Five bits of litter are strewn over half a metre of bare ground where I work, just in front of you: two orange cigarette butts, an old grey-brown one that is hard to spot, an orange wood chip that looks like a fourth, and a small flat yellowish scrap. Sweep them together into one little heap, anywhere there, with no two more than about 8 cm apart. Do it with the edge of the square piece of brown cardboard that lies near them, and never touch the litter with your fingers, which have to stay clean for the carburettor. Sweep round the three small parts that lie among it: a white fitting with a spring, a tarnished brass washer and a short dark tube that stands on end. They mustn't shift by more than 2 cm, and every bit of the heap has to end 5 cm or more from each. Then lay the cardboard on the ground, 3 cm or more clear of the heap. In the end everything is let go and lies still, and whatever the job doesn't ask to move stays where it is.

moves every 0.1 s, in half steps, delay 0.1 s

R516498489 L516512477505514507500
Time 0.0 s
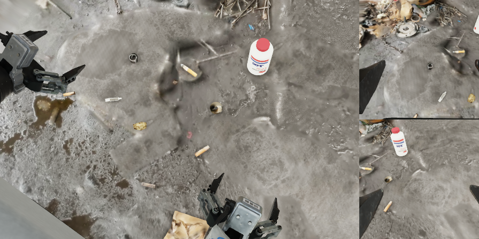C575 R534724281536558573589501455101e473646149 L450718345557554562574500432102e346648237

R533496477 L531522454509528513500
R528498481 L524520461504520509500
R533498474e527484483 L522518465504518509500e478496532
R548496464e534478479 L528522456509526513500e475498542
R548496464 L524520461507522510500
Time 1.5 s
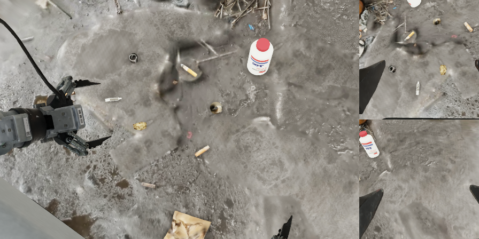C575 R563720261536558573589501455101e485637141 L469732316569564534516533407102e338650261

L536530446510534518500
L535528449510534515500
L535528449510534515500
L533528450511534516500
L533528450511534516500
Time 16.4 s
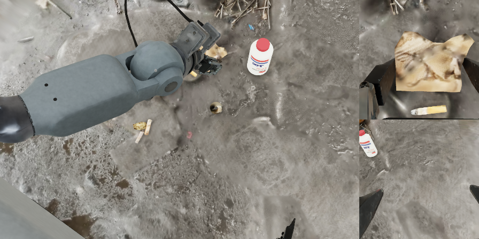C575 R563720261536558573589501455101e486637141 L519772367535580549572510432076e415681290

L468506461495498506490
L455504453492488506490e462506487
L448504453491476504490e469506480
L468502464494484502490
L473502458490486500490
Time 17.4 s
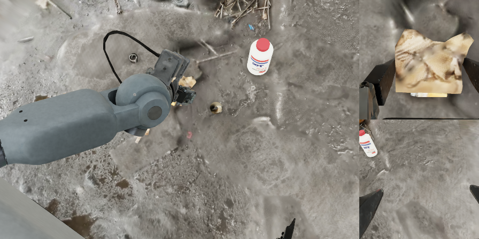C575 R563720261536558573589501455101e486637141 L499775345517589543587506452076e405683281

L476500448492496503490
L472500449492496503490e468500500
L481500462494498502490e469500522
L489496481498502501490
L495494479498502501490
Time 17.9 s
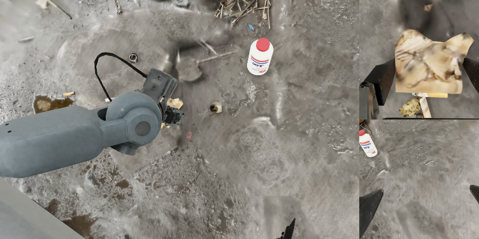C575 R563720261536558573589501455101e486637141 L492776334513592537589506454076e399683279

L491474508498486501490
L494452543497470499490e514500524
L505458543501478497490e511500534
L507478527504496499490
L503498498
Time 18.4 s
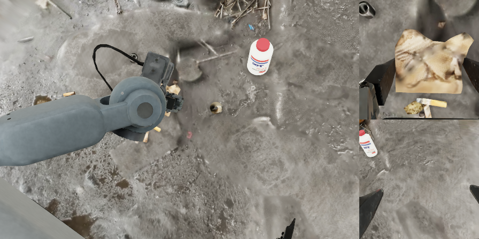C575 R563720261536558573589501455101e486637141 L490770338508592538594506466076e400683281

hold
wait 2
L474498511500492500490
L444498522500484500490
L432500528500482500490e453496520
L433500527500482500490e450494533
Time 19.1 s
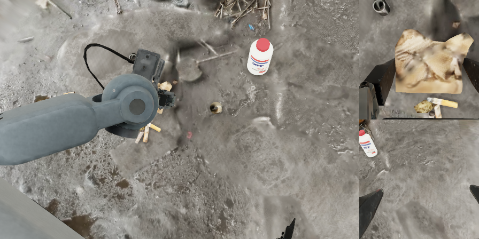C575 R563720261536558573589501455101e486637141 L484770340505593537596506473076e396682281

L434496531501484502490
L441498527500484500490
L435502526500482500490
L431502526500482500490e455490519
L434502524500482500490e455488524
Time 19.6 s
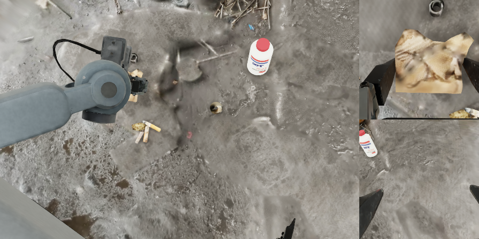C575 R563720261536558573589501455101e486637141 L467770347499593537599506488076e386681284

L434500528501484502490
L437500524498482501490
L432502528498482501490
L433502527500482500490
L429502525502482499490
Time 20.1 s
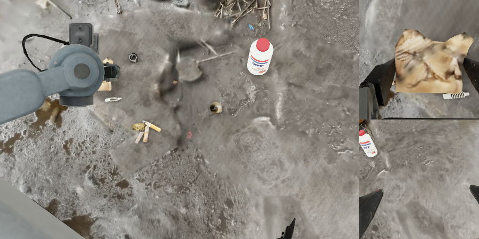C575 R563720261536558573589501455101e486637141 L451771353492593536600507503076e378679286

L434502524501482497490
L434504524499482498490
L433506527500482500490
L435506526500482500490
L456516514499480498490
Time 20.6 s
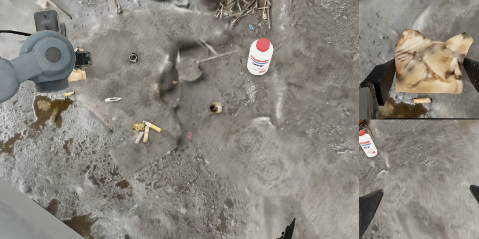C575 R563720261536558573589501455101e486637141 L434772359488593534598506518076e371677285

L476524507501476497490
L493524490501476497490
L500520483499480498490
L509514464497490499490
L515508451497496499490
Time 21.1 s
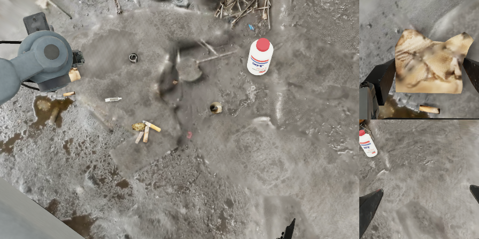C575 R563720261536558573589501455101e486637141 L430776358484594531593505535076e374678281

L513506442496484498490
L510504444494470499490
L510502454494464499490
L510502459496464501490e529508492
L513502462497464499490e523506501
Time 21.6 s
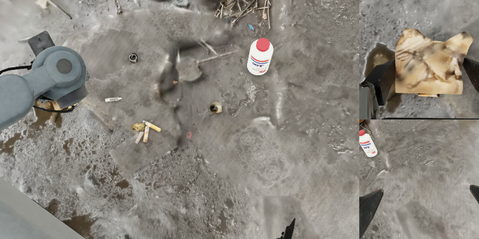C575 R563720261536558573589501455101e486637141 L433778345478595523584506554076e380680274

L518502463499464498490
L520502459498464497490
L520502462496464498490e523504501
L520502466496464498490e516504513
L524502471499466498490
